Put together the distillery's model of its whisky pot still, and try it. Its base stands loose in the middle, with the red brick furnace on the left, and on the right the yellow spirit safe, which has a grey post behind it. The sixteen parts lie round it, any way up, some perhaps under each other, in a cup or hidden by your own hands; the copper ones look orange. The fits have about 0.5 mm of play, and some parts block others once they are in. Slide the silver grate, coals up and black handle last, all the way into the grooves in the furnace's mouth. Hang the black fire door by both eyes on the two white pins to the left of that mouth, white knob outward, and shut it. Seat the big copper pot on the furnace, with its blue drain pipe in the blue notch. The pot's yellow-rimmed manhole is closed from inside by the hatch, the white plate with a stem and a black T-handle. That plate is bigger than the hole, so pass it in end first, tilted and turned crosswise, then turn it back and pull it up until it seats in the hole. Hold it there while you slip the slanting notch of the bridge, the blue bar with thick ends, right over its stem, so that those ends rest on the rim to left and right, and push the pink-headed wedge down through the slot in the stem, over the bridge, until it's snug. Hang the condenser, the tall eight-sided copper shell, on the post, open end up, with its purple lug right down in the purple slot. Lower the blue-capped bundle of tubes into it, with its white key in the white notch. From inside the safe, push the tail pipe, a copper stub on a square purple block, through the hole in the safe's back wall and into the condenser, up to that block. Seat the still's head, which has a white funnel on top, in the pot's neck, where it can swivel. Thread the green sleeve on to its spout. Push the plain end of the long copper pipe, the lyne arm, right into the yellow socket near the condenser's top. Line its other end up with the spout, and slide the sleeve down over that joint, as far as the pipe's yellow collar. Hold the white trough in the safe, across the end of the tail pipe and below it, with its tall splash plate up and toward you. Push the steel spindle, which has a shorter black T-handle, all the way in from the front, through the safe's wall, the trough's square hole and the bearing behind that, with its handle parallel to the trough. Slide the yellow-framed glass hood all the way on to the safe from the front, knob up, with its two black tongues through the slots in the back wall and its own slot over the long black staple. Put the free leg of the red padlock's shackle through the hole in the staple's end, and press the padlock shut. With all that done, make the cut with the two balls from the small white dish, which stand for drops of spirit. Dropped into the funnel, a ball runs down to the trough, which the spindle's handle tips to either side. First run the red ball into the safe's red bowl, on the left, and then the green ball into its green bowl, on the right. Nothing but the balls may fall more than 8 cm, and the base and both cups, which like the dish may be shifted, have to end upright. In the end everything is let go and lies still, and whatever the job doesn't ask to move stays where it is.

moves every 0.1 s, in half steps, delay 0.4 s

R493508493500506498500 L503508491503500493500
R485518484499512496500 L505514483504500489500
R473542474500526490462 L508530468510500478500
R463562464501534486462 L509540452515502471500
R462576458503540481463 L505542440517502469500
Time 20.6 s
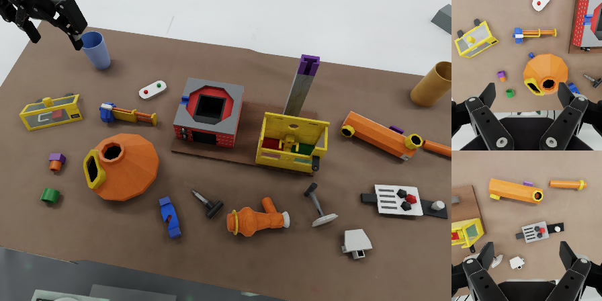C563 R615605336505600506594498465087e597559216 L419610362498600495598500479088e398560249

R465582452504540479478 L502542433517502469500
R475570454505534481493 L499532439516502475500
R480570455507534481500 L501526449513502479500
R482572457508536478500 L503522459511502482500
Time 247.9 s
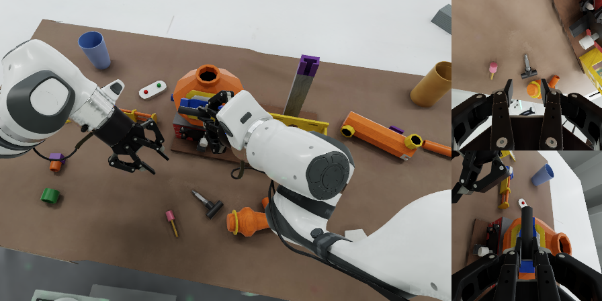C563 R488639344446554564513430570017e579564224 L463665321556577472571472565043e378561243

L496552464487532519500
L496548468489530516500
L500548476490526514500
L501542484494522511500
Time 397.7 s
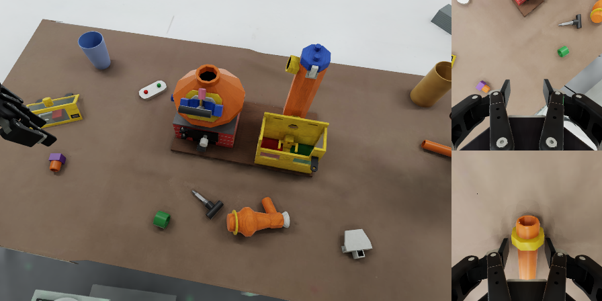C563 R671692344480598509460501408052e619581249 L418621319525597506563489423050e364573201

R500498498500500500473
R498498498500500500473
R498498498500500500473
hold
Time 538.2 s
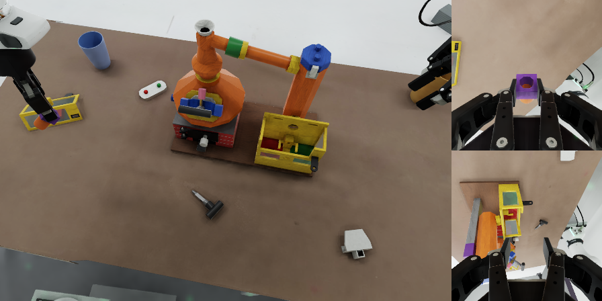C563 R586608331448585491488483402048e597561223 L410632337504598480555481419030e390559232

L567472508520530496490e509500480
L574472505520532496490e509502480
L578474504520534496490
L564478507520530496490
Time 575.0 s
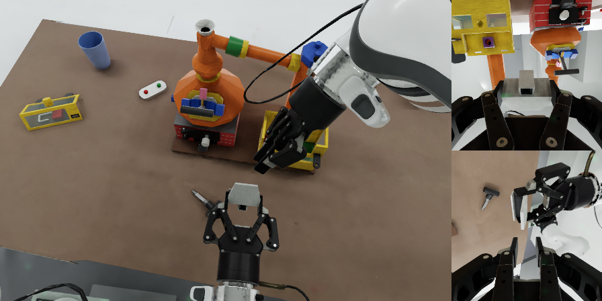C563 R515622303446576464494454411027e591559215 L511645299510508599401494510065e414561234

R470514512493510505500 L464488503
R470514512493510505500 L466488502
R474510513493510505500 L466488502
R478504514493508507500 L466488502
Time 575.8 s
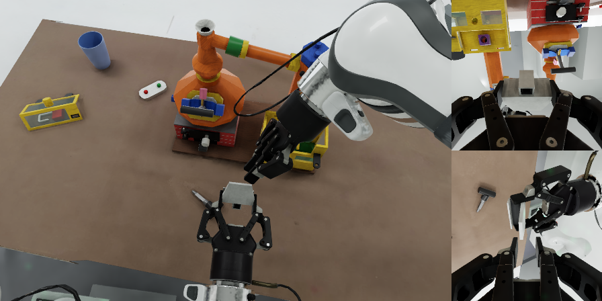C563 R511627300446576463494453412027e591559215 L508645299510505599401494510065e413561234

R489500516495508505500 L504504499
R493500518496506503500 L508508499
R499500514 L508508501
R502498510 L506506501
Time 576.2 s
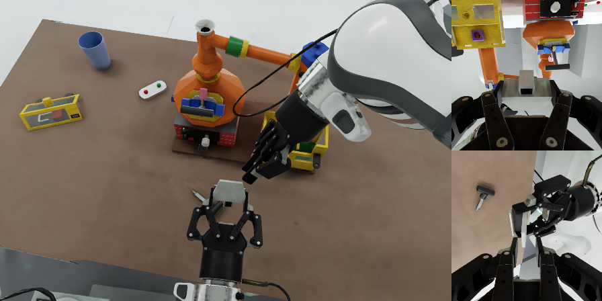C563 R510627300445575463494452413027e590559215 L504643300510503599401495510065e408560232

R501494508 L506504501
R501494504 L506504501
R500494500 L506504501
L506504501
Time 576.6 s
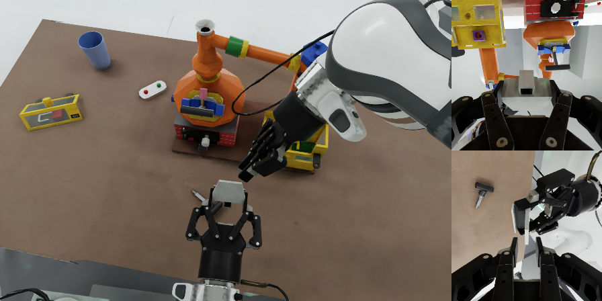C563 R509628301442573463492450414027e590559216 L504643300511504599401496511065e407560232

L506504501
R501500496 L506504501
L506504501
L504504501
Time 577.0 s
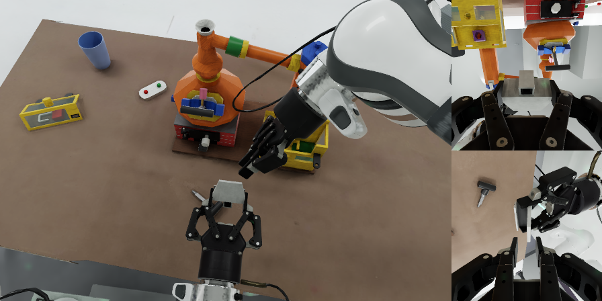C563 R509627303442573464491450414027e589560216 L504643300511504599401496511065e408560232

L502502502
hold
hold
hold
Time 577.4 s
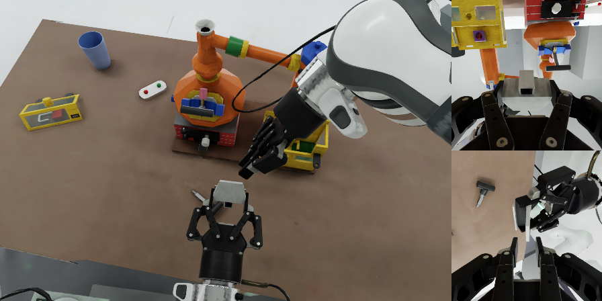C563 R509627302442573463492450414027e589560216 L504643300511504599401496511065e408560232

hold
hold
R497506496498498500500
R493512495496498501500
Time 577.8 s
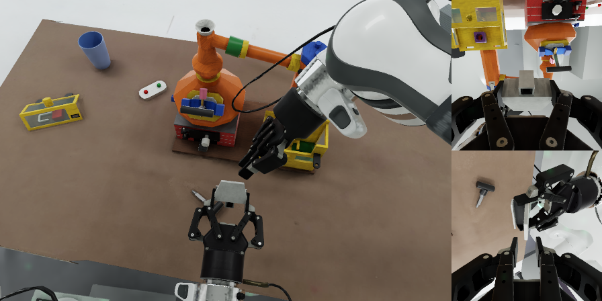C563 R509627302442573463492450414027e589560216 L505644300511504599401495511065e409560233

R486520490494498501500
R478526490494498501500
R480522491
R477520488
R477518486
R477514486
R477516486
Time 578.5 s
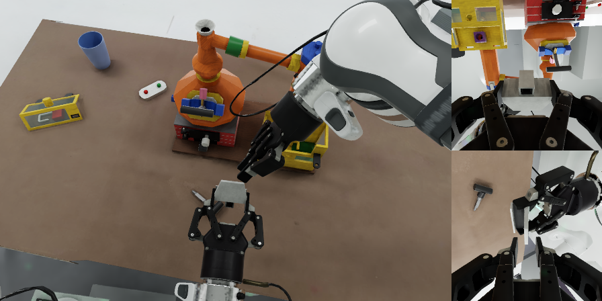C563 R508630301443572461492447415027e588560217 L505643300511504599401495511065e409560233

R479514487
R479516487
R479518487
R477520486
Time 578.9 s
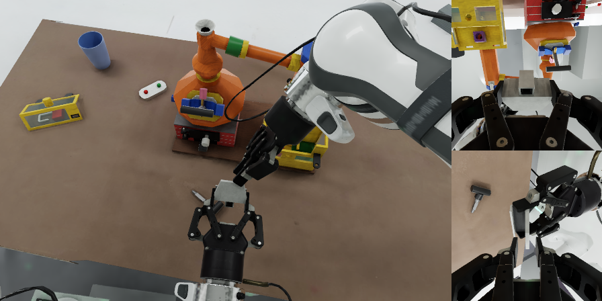C563 R506632300444572459492446416027e586560218 L505643300511504599401495511065e409560233

R481518487
R484514489
R486512490
R488510492
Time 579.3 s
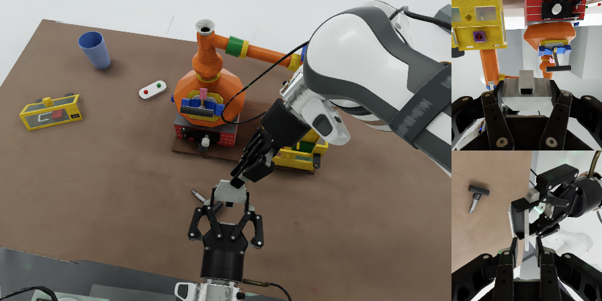C563 R505633300444572458493446416027e586561219 L505643300511504599401495511065e409560233

R488508492
R490508490
R496502491
R501496492
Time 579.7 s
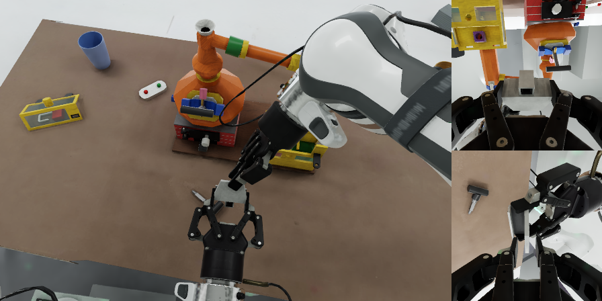C563 R504634299444572458492446416027e586561218 L505643300511504599401495511065e409560233

R503492493
R505490495
R503492495
R502498498
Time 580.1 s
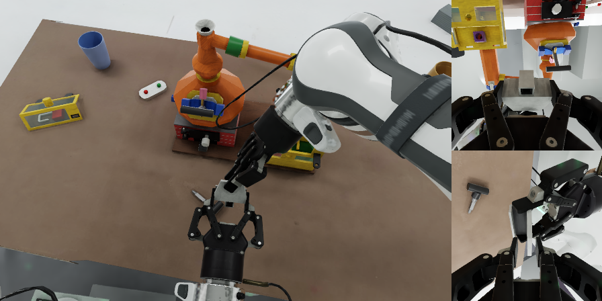C563 R502636299443572459492446416027e585560218 L505643300511504599401495511065e409560233

hold
R500504502
R498504502
R499502504
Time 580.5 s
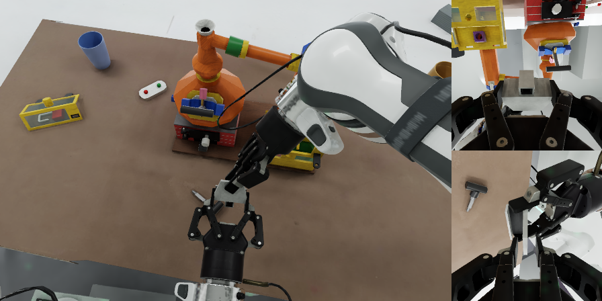C563 R503635298442571460493447416027e587560217 L505643300511504599401495511065e409560233

R499502504
R499502504
R499502504
R499502504
R499502504
R499502504
R499502504
R499502504
R499502504
R499502504500500500473
R499502504500500500473
R499500504500500500473
R498498502500500500488
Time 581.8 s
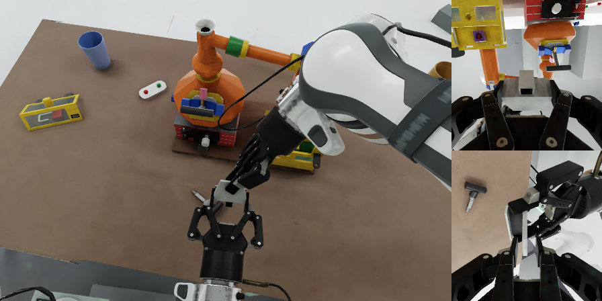C563 R503635298442571460493447416027e587560217 L505643300511504599401495511065e408560232

R500498502500500500494
R500498502500500500494
R500498502500500500494
hold
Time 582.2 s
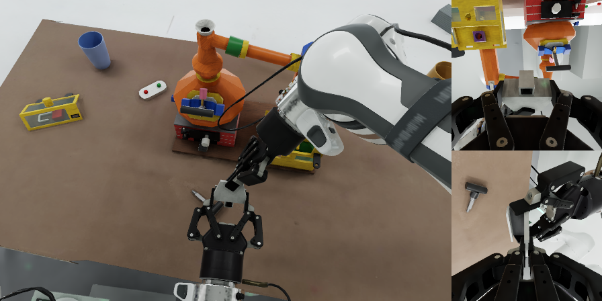C563 R503635298442571460493447416006e587560217 L505643300511504599401495511065e408560232

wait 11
L502502498500500500516
L502502498500500500516
L502502498500500500516
L502502498500500500511
R501502496
R501504494 L499502504
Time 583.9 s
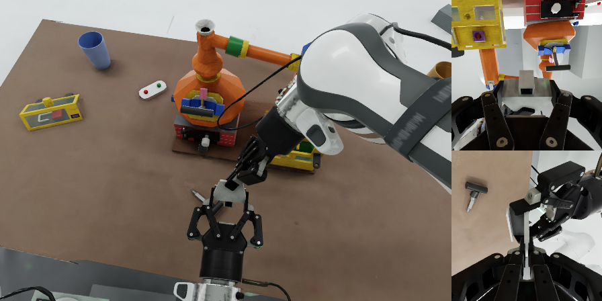C563 R503635298443571460493447416006e587560217 L504643300511504599401495511065e408560232

R501504494 L499502504
R501502494 L499502504
R501502494 L499502504
R501500494 L499502504
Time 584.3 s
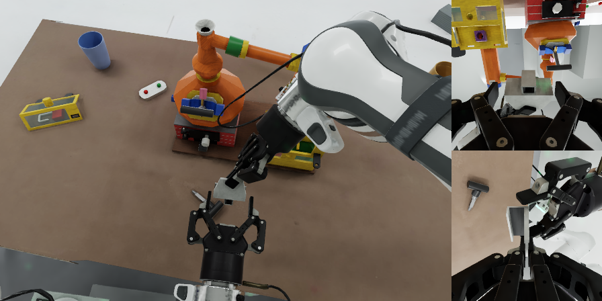C563 R503635299442572460493447415006e587560217 L505643299511504599401495512081e408560232

R501500496 L499502504
L499502504
L499502504
hold
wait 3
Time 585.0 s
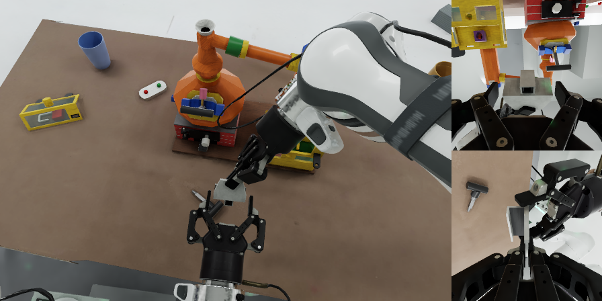C563 R503635298443571460493447416006e586560217 L505643299511504599401495511081e408560232

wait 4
R501490508 L501502494
R501482516 L500502488
R504468534 L499502474498498500500
R505456552504502499494 L497500462496494501500
R519450572512502498494 L495504450494486501500
R530454586518504497494 L496506442490478502500
R525472571513502494494 L500508455492482501500
R543488567517502491494 L506522466490478502500
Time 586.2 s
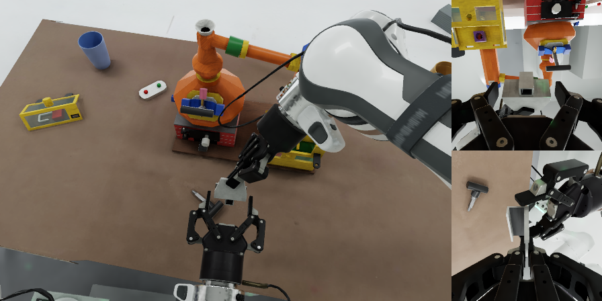C563 R503633299442571460493447415006e587560218 L504643299510504599401495511081e409560232

R559500567521500490494 L506536479488474502500
R570506571524500487494 L507544481488470502500
R580510573528500487494 L514554485486468503500
R586510572530500486494 L518564489486466503500
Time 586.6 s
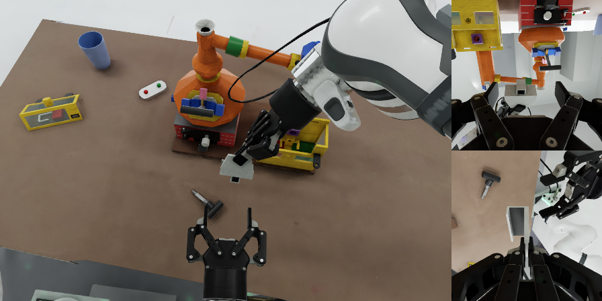C563 R507625308439572467491452413006e587560218 L503643292503508600400496503081e411560232

R589508567530502488494 L521570492486466503500
R568504549525500489494 L517556495490474500500
R571504544523500490494 L516560499489470498500
R575508543525500489494 L513566502487466498500
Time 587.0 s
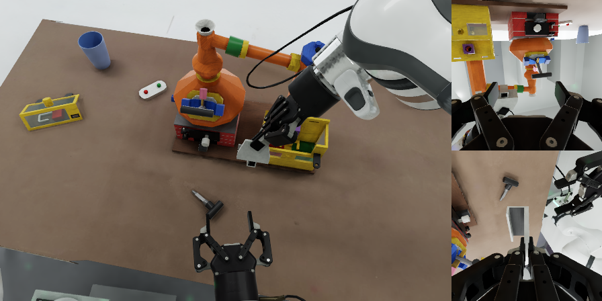C563 R516626316441576474489461409006e588560219 L504649290489514598401495489081e420563234

R581512544526502489494 L513566502487464498500
R584524546528502489494 L519580503485460497500
R581536544530502488494 L523592502483454497500
R562532529525500489494 L518576501487462498500
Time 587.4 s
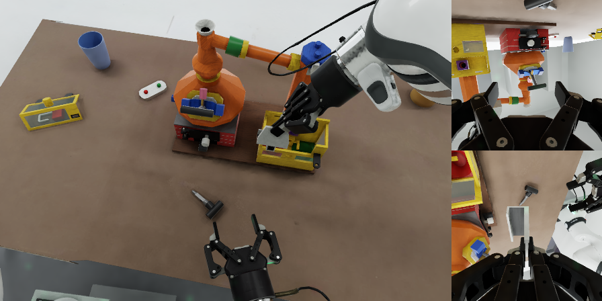C563 R526626324442580484486471405006e590560218 L506657290476519595403492477081e432568237

R547546522523500490494 L515578505486458499500
R536558518523500490494 L509582504486454499500
R527568515523500490494 L494576513483450497500
R520572511522498488494 L482572524481448497500e553568555
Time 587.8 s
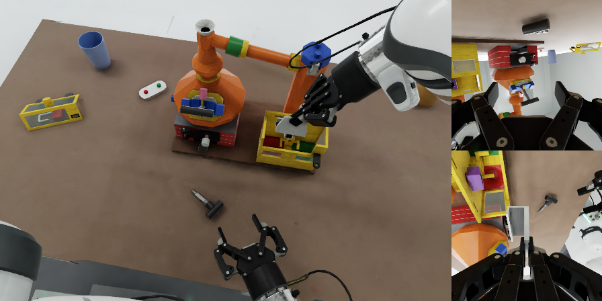C563 R537630332445583495483483403006e592560217 L508667291460525588409490461081e444575240

R511566504517498491494 L465558533484452499500e533550559
R504556501515496491494 L453546535486456499500
R501548504511496494494 L456534526487466498500
R499546506509496496494 L464524515491476497500
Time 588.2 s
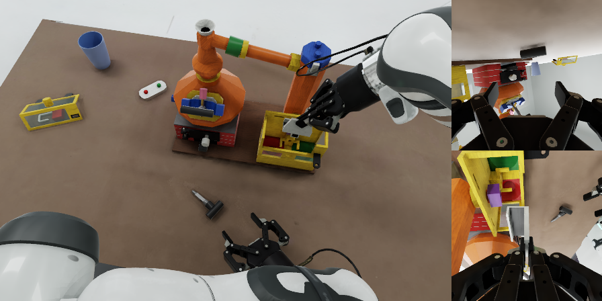C563 R542639336447585504481492402006e593559217 L508678293442531576419486444081e454584245

R498544511508498499494 L480512500495486497500
R494544513506498499494 L492506489497492496500
R495542517 L499504482499496496500
R493540519 L499504482
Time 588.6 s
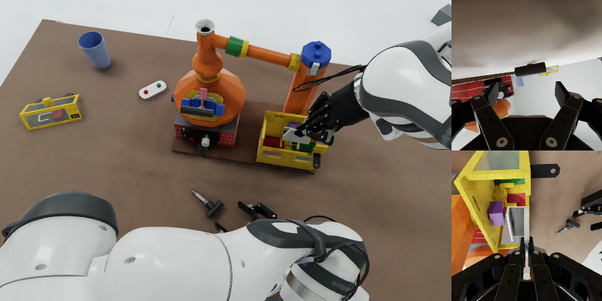C563 R543648336450586507481497402006e593559217 L501686300428534561431481430081e457590252

R494538521 L499502484
R496536521 L498502488
R498536521506498497494 L499500494
R500542520505498495494
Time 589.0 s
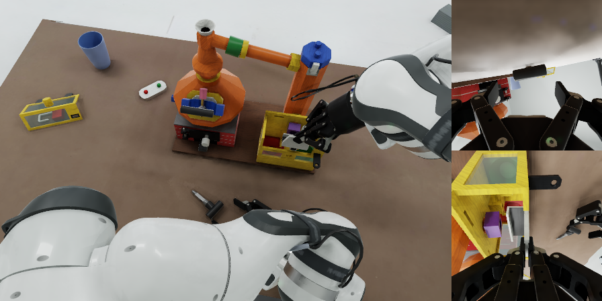C563 R543654335449586508482498402006e592560217 L499686301427535558434480428081e457590254

R500548520503500495494
R500552520503500493494
R502558520503500493494
R502562520503498493494
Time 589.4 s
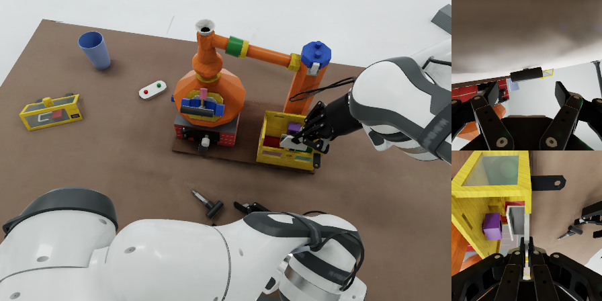C563 R543655335448585508482498402006e591560218 L500687299427536558434481427081e457590253

R502562520503498491494
R504562520502498489494
R503562518502498489494
R503562518502498489494
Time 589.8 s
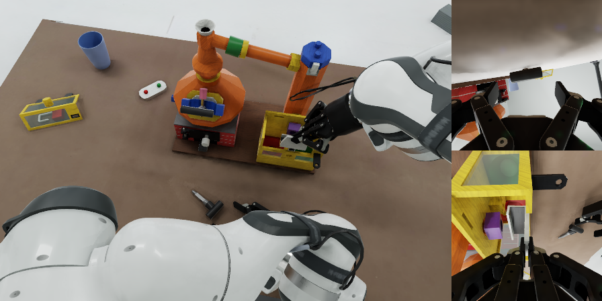C563 R542655336447584509481498402006e591560218 L499687299426536557434481427081e457590254

R503562518502498489494
R503562518502498489494
R503562518502498489494
R503562518502498489494
R503556518502498489494
R503550516502498489494
R503538516502498489494
R503528514502498489494
R502516512502498489494
R502506512502498489494
R502500510502498489494
R502492510502498489494
R502492510502498489494
R502494510502500489494
R502494510500500490494
R502492510501500492494
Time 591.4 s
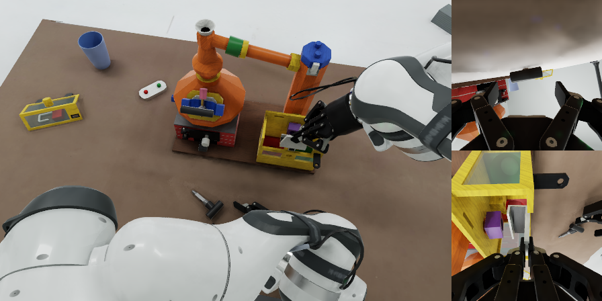C563 R542655336446584509482499402006e591560218 L499687299426536557434481427081e457590254

R502494510501500492494
R502494510501500492494
R500494510501500492494
R499494508
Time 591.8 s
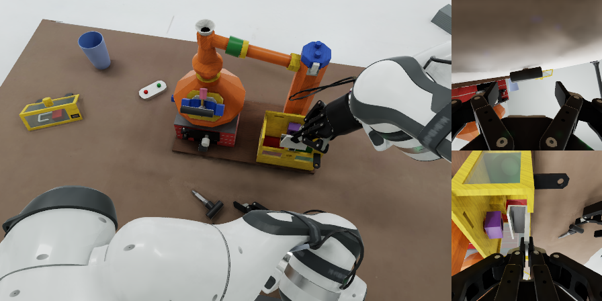C563 R542655336447584509482499402006e591560218 L499687299426536557434481427081e457590254

R499498506
R501502504
R503504504
R503506504
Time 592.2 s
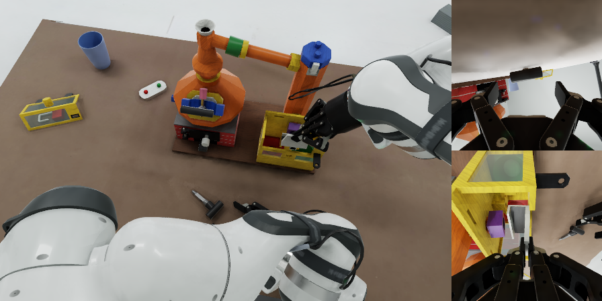C563 R542654337449586509482500402006e591560218 L499687299426536557434481427081e457590254

R503506504
R503504504
hold
hold
hold
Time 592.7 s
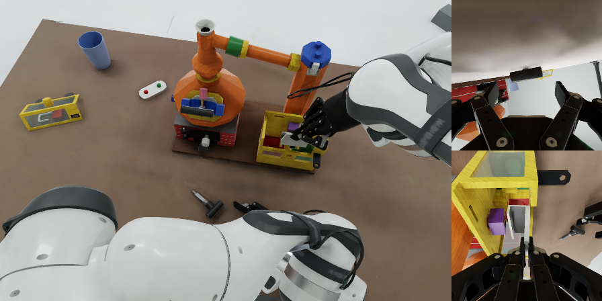C563 R542654337450586509482500402006e591560218 L499687299426536557434481427081e457590254

hold
hold
hold
R500504498503498506494
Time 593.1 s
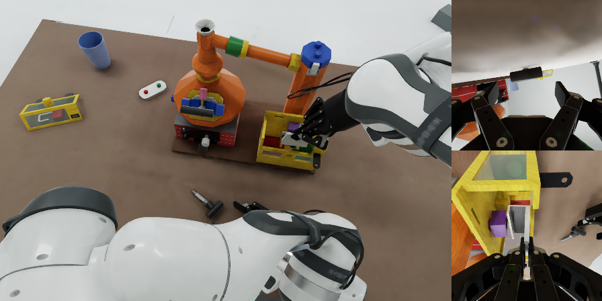C563 R543655338451587509482500402006e590560219 L499687299426536557434481427081e457590254

R500510498504498509494
R500518498504498513494
R497526496507498515494
R495532497504498513494
R496532499506498511494
R496524501506500509494
R496522503505500507494
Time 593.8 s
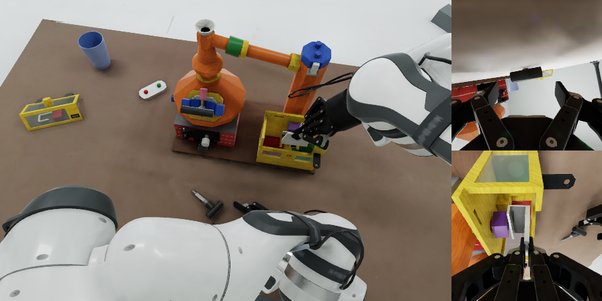C563 R543655338449586510482500402006e590560219 L499687299426536557434481427081e457590254

R498520502505502507494
R498520502505502507494
R498522502505502507494
R498522502505500507494
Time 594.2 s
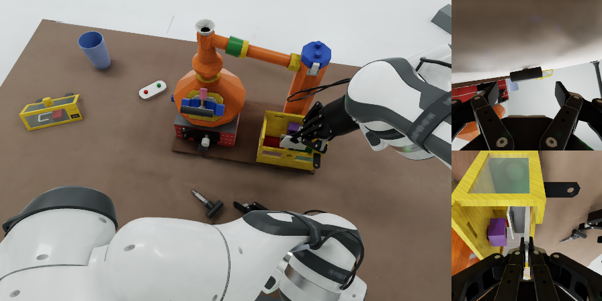C563 R543659338447585509483500401006e589561221 L500687299426536557434481427081e457590254

R498518502505500507494
R498512500505502507494
R498508502506502509494
R498504500506502509494
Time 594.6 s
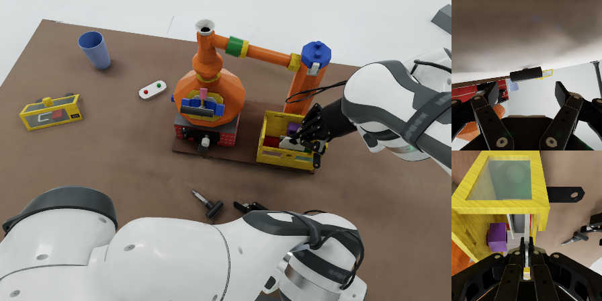C563 R543661338448585509483500401006e588561222 L499687299426536557434481427081e457590254

R500504500503502508494
R500504498503502508494
R502504498503502506494
R502502498
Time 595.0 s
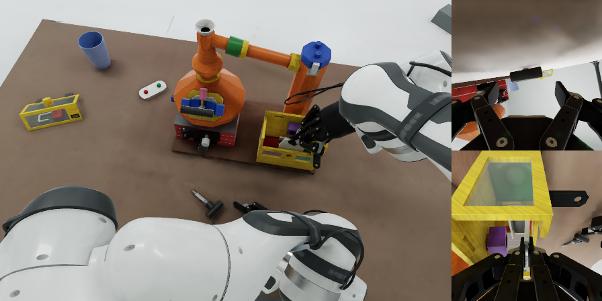C563 R543663338447585509484500401006e587562223 L499687299426536557434481427081e457590254

hold
R497496496
R495494497
R495494497
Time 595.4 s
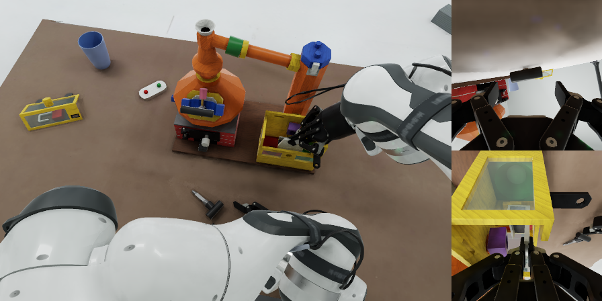C563 R543664339446583511483501402006e587562223 L499687299426536557434481427081e457590254

R497494496
R500494498
R500494498
R502494498
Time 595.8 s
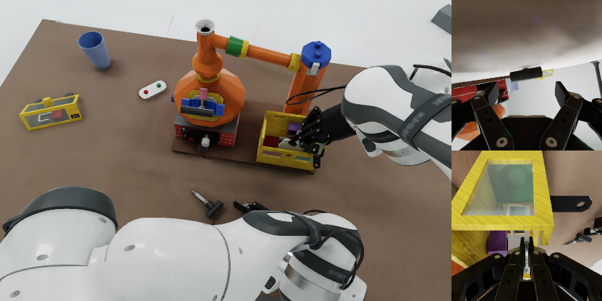C563 R543664339445583511482501402006e587562223 L499687299426536557434481427081e457590254

R499496496
hold
hold
hold
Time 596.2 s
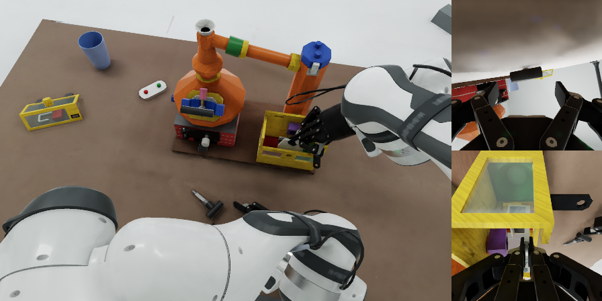C563 R543664339445583511483502402006e587562223 L499687299426536557434481427081e457590254

hold
hold
hold
hold
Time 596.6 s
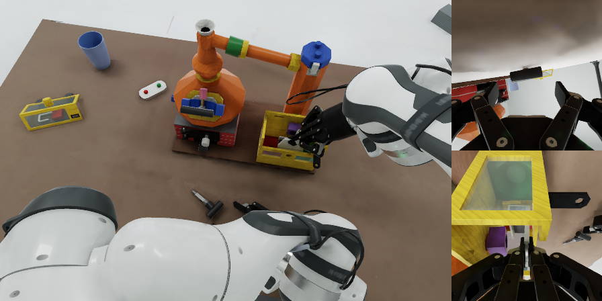C563 R542663338445582511483502402006e588561222 L499687299426536557434481427081e457590254

L492504503
L487506508
L482510511
L478512514
L476514514
L479514516
L481514516
L481514516
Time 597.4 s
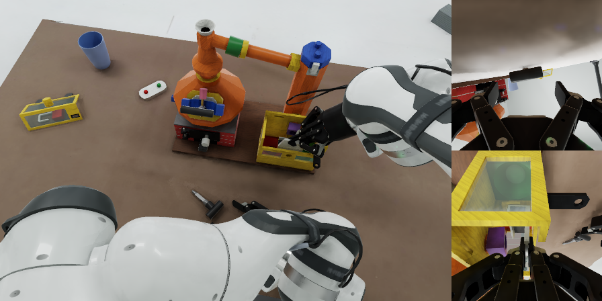C563 R542663338445582511483502402006e588561222 L498687300426535557435481427081e457590254

L481514518
L486512515
L490510512
L496508509
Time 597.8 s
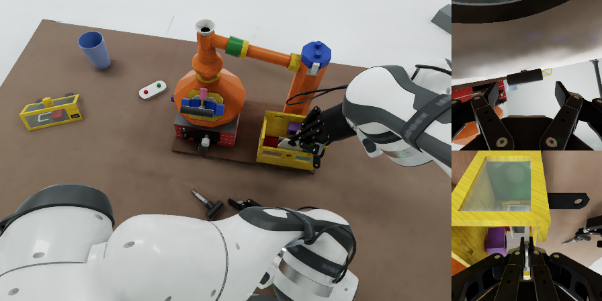C563 R542663338445582511483502402006e588561222 L496688302425535556435480426081e456590254

L497508507
L497508507
L497508507
L497506507
